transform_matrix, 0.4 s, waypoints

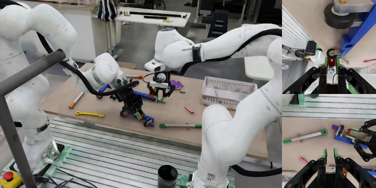R 254 -126 126, -13 2 -99, -11 99 3, 21. L 202 -43 58, -16 -61 -78, 97 -24 0, 19. Camera -731 -326 829, 80 24 -55, 29 -96 0
right matrix: -0.986 -0.106 -0.126 0.254 -0.109 0.994 0.018 -0.126 0.124 0.032 -0.992 0.126; gripper: 0.021
left matrix: 0.189 0.970 -0.155 0.202 0.753 -0.244 -0.611 -0.043 -0.630 -0.002 -0.776 0.058; gripper: 0.019

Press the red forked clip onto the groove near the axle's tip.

right matrix: -0.986 -0.106 -0.126 0.255 -0.109 0.994 0.018 -0.126 0.124 0.032 -0.992 0.126
left matrix: 0.193 0.968 -0.162 0.200 0.742 -0.252 -0.621 -0.048 -0.642 0.000 -0.767 0.047; gripper: 0.000
